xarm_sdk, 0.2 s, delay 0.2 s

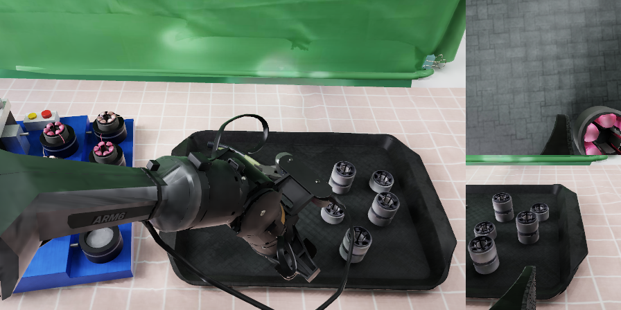R 174 -293 138, 95 2 -31, 3 -100 0, 100. L 297 -54 31, 26 -32 -91, -77 -63 0, 55. Camera 17 28 521, 68 -2 -73, 0 -100 2
right.set_servo_cartesian([174.4, -293.5, 138.4, -179.5, -72.0, 1.0])
right.set_gripper_position(850)
left.set_servo_cartesian([297.3, -54.0, 31.3, 179.9, -24.2, -50.6])
left.set_gripper_position(470)

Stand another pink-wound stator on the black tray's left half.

right.set_servo_cartesian([174.4, -293.5, 138.5, -179.6, -72.0, 1.0])
left.set_servo_cartesian([303.6, 18.9, 88.5, 180.1, -24.5, -32.5])
left.set_gripper_position(480)
